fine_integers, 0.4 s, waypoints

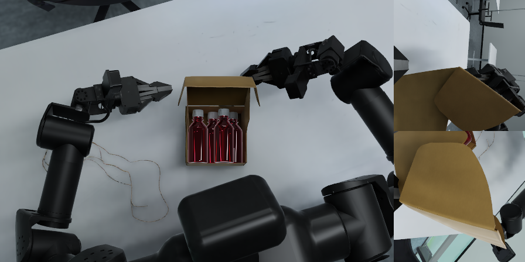R 380 -164 212, 15 85 -51, 80 20 57, 0. L 412 35 181, -6 -96 -28, -100 3 8, 0. Camera 101 43 1382, 16 -4 -99, -28 -96 0
38032,-16374,21241,-12065,-21593,-13335,0,41175,3505,18058,14168,-13769,9685,0

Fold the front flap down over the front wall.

36852,-15929,22462,-11031,-22851,-13100,0,38959,5025,18264,14682,-12695,9478,0
